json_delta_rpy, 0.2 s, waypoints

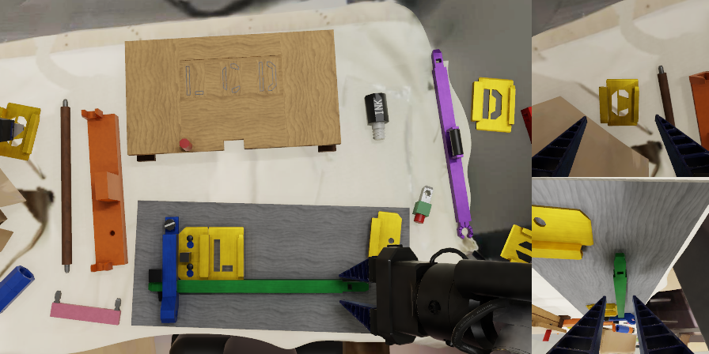R 208 -135 52, -1 45 -89, -100 -1 1, 36. L 451 390 48, 23 -11 -97, -17 -98 7, 88. Camera 304 1 749, 10 -3 -100, 0 -100 3

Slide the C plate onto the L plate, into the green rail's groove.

{"right": {"position": {"x": 0.0, "y": -0.1, "z": 0.0}, "rotation": {"roll": -0.1, "pitch": 0.0, "yaw": 0.1}}, "left": {"position": {"x": 3.6, "y": 3.0, "z": -4.8}, "rotation": {"roll": 0.3, "pitch": -0.2, "yaw": -0.8}, "grip": 0.86}}
